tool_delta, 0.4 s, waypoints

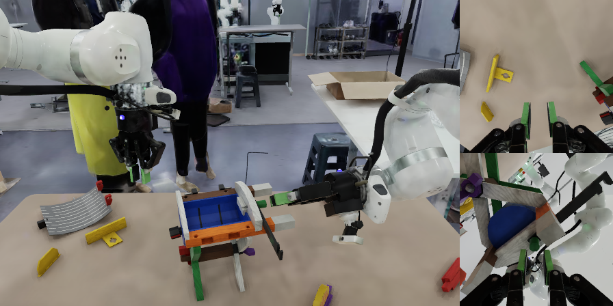R 90 385 575, -97 2 -24, 18 -65 -74, 25. L -211 382 672, -1 99 -11, 91 -3 -40, 24. Camera 567, -1 44 90, 100 2 0

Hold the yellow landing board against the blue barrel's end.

R500500500500500500499 L492386620507511547499
